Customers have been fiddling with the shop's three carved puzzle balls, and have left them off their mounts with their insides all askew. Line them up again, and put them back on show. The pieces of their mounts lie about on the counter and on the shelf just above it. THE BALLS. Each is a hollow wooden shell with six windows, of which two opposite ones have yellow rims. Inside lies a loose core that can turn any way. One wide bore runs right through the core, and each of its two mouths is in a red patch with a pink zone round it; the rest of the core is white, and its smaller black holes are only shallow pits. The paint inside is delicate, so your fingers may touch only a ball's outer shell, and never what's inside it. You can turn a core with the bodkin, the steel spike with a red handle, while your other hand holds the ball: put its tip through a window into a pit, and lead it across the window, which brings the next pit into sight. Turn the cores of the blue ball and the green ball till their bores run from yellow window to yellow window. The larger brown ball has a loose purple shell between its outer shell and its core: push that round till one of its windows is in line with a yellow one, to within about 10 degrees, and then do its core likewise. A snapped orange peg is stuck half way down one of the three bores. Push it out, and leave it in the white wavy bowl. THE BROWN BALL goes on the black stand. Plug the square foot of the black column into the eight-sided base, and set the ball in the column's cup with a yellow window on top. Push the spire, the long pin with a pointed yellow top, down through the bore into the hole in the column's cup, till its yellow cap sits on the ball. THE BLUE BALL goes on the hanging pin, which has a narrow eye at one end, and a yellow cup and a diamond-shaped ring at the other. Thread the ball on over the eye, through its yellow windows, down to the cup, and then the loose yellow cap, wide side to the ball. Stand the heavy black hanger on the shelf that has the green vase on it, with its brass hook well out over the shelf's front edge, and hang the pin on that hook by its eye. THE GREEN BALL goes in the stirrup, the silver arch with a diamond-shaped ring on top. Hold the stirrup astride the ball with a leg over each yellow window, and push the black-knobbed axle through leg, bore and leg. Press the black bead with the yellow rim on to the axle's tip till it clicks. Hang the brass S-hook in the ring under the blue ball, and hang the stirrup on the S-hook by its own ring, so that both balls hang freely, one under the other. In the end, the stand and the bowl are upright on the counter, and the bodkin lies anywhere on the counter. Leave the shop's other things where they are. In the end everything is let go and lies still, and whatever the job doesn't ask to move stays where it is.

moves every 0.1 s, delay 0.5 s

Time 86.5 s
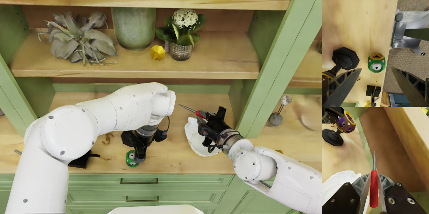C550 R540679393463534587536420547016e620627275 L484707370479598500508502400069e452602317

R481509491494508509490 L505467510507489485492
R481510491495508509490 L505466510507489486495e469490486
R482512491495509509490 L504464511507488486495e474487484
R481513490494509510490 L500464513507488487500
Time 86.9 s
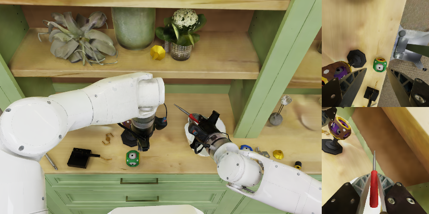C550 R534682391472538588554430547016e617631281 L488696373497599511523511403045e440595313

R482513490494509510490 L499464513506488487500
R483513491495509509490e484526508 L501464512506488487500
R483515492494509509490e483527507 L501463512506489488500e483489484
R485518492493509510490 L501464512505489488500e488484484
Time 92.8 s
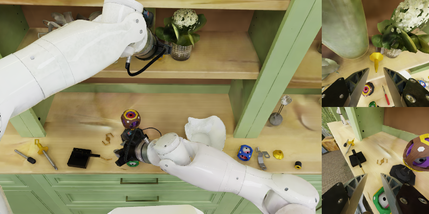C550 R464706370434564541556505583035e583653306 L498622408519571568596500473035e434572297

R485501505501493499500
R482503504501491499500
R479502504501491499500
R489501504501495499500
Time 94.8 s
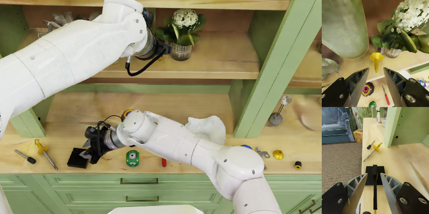C550 R434709370424564511514500599035e553645318 L498622408519571568596500473035e434573297

R489513500 L502515509
R491512500 L501512509
R491511502 L502510511500501500500
R489511500 L502513509
R494508500 L499509506
R495507500 L500507506
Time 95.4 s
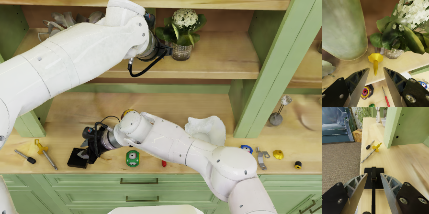C550 R430712371424564511513500599035e548645318 L500626411519571568596500473035e436574300

R495507500 L500506506
R495506499 L500506506
R496506500 L500505506
R495506500 L500506505
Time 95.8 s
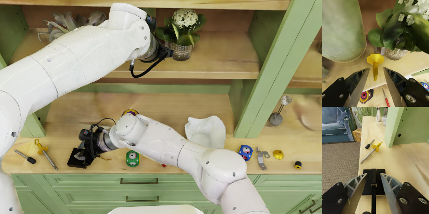C550 R426716372424564511514500599035e543646317 L501630414520571568596499472035e437577302

R495506500 L500506505
R497504499 L500504504
R499503499499499499471 L499502502500500501472
R500502499499499499471 L499502501500500501472
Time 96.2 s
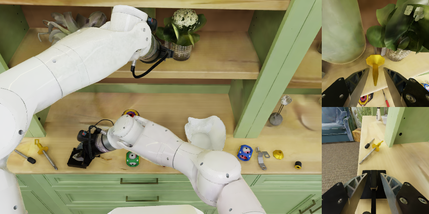C550 R424717372424564511514500599035e540647316 L501631416520571568596499472035e438578303

R499500501500500500484 L498501501500499500485
R499500501500501500493 L498502500500499500493
R499500500500500500493 L498502500500500500493
R499499499500500500493 L499501500500500500493
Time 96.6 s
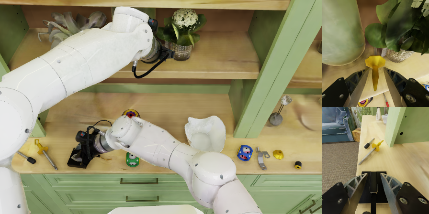C550 R423719372424564510513500599023e537647315 L502633418520571568596500472022e439579304

hold
hold
hold
hold
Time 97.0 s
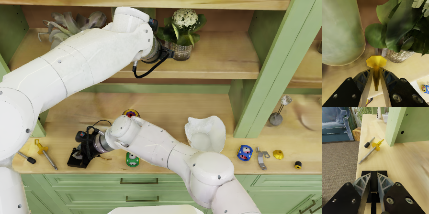C550 R423719372424565510513500599014e537647315 L502633418520571568596500472014e439579304

R500489500 L496495487501502502490
R500479500 L492489475501504503490
R501471500 L490484470502506504490
R499464500501501503490 L489480472503507505490
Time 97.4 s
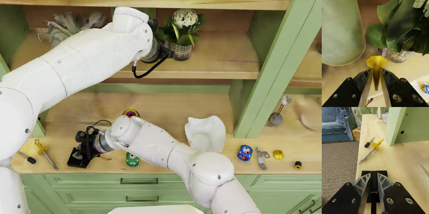C550 R423719372425565510513500599014e537646316 L501633418520571568596500472014e438578303

R503464499501503503490 L490481473504511507490
R508466498501503503490 L490482476505515509490
R515469497501504503490 L492486481505516509490
R519471497502506503490 L494487485505515509490
R524474496501507503490 L494490488505515510490
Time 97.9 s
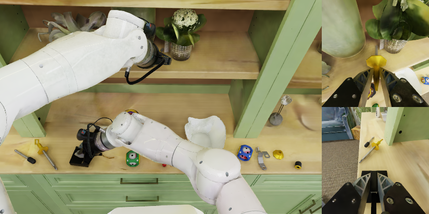C550 R426714372426567511515501599014e543645317 L498630406520571567593506465014e431574297

R525476493500507503490 L495490490505515509490
R512480495501504503490e522508493 L498493494503509505490e499490487
R513480496502504503490e521509492 L498493495503509505490e503487486
R520479495501507503490 L494494494505513509490
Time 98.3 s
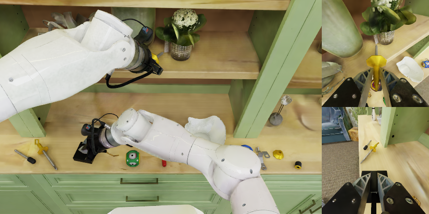C550 R435706372428567518524500597014e555644318 L494626398524571566581522446014e423572291

R516482498501505503490 L495495497504508506490
R516481498501505503490 L495497496503508506490
R521478496501507503490 L494497494504513508490e500492488
R517481499502505503490 L495497496503509505490e501491488
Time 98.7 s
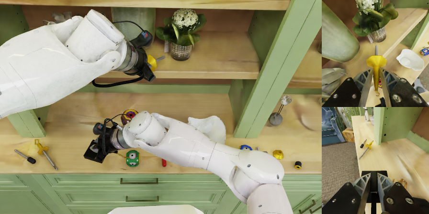C550 R445702370430567524532500595014e567647315 L493625394528571564567533434014e420571288

R517481499502505503490e521493493 L491498497503508507490
R522479497501507503490e525492491 L493500495504513509490
R517481500503505502490 L494499497503509506490
R517479502503506502490 L493500497503509506490
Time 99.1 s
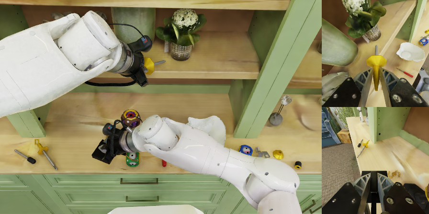C550 R456699369433567531542501591014e576649312 L491625392531572563552543426014e419569284

R522476499501508502490 L492501495505513509490
R516479501502506502490e516489495 L492500496503508506490
R516477504503507502490e517485495 L492502496503509506490
R522474502503508502490 L491503496504513508490
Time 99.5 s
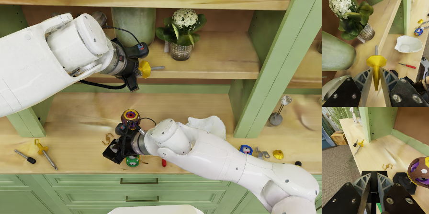C550 R466696369436567537550500586014e585649308 L487626390532573561537550421014e419567281

R517477504503506502490 L491503497503508506490
R517475505502507502490 L491503498503509506490
R521472503501509502490e514486494 L490505496504513509490
R515475505503506502490e512484497 L490504498503508506490
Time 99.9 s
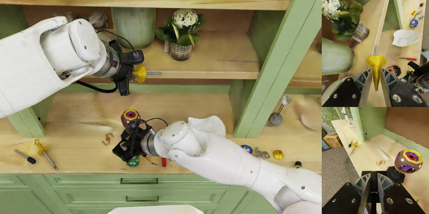C550 R475692368440567543559501581014e592647304 L485627388534573559518556419014e417567279

R516473509504507501490 L491504497503509506490e492505498
R520471506502509501490 L489506497504513509490
R514473507503506501490 L492504498503509505490
R513468510504507502490 L492505498503509506490
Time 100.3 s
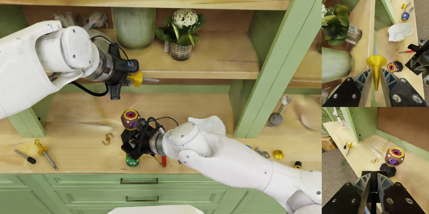C550 R485686368445568549568502573014e597644302 L480631387534575556498561420014e415568278

R517466509503510502490e506482500 L491507498504513509490
R513469511504507502490e506482501 L492505499502508506490
R513468512504507501490 L493505500503508506490
R516468510502510501490 L492506500504513509490
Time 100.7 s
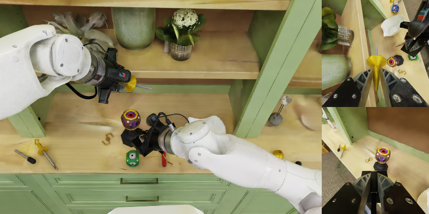C550 R493680371451567556575500566014e601639300 L477634385535576554482562424014e413569277

R511469511503507501490 L494505500503509506490
R510465513504507501490 L494504502503508506490
R514464514502510501490 L495506502504513508490
R511467515504508501490 L495504503503509506490e497505504
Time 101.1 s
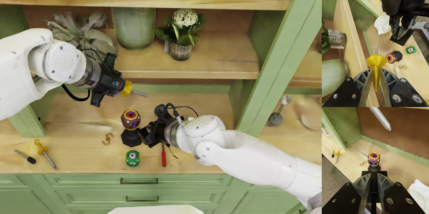C550 R499673373458567560582501557014e603635300 L474637385535578552464562431014e412569276

R510465516504508502490 L496504504503508506490
R513464515502510501490 L498504504504512508490
R510466515503508501490 L499502504503509506490
R507463517504508502490e495478507 L499502505503509506490
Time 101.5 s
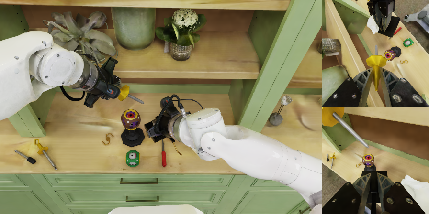C550 R505664375466568565589500547014e602631301 L472640384534580549446560441014e411570277

R507463517502509501490e492472509 L499504506504513509490
R507467516503507500490 L499503505503509507490
R503465517504507501490 L501503506503509506490
R500464517502509501490 L502503508504513509490
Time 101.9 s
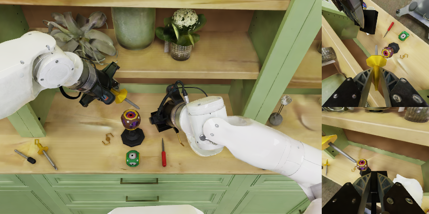C550 R509654379473567569593499537014e600625304 L470643385533581548433556451014e411571279

R499468515503506501490e490470505 L502502506503508506490
R496468517503506501490e489466504 L504501507504509506490e502504508
R496466520502508500490 L504503509505513509490e503506511
R496469517503505501490 L504501507503509505490
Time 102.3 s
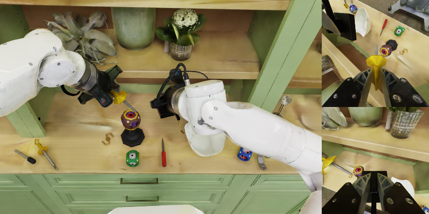C550 R511645383480567571596499528014e597617307 L470646386532583546421550464014e413572281

R491472517502504501490 L505500507503509505490
R487471521502505501490e476469505 L505502509504513509490
R489473517503504501490e483467499 L505502507503509506490
R494478523503503500490 L505502508503509506490
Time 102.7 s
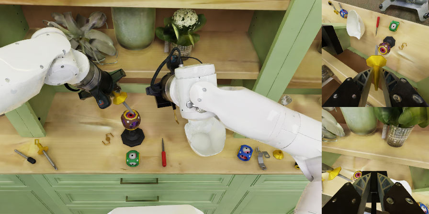C550 R509636389487567573598499519014e590608310 L470648389529585545411541480014e415572285

R494482533502504500490 L505503510504513509490
R494485525502503501490 L506501507503509506490
R496488524502502501490e485485500 L506502507504509506490
R497491529e484486500 L506503509504512508490
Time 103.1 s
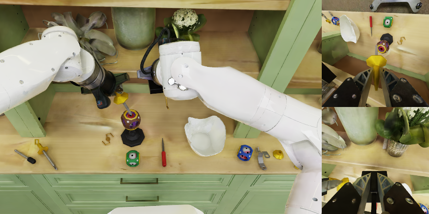C550 R503629394489566574599500515014e582601313 L471650391527586543406533494014e417574288

R500490525502503500490 L507503506503509506490
R502492522502503501490 L507502507503508505490
R500493520 L507503507503509505490
R501496518 L506503507503508505490
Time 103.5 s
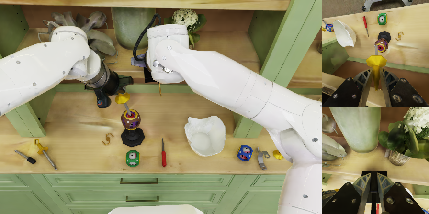C550 R500627403490567574599500513014e575596315 L472652394524587543403523509014e419575291

R501496515 L505501506502506504490
R501494510 L504499504501504502490
R502494509 L505499505502504503490
R503495510 L505500506503505504490
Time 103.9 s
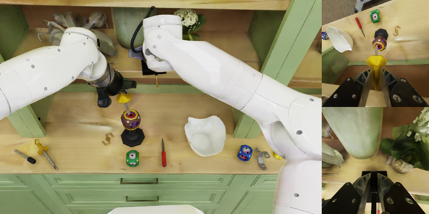C550 R498627411491566574599500512014e570594316 L474655396522588543404513523014e421576294

R503496510 L506501505502506503490
R502496509 L505501505502505503490
R501496509 L504501506502505503490e512495502
R502496509 L506500505502505503490e513493501
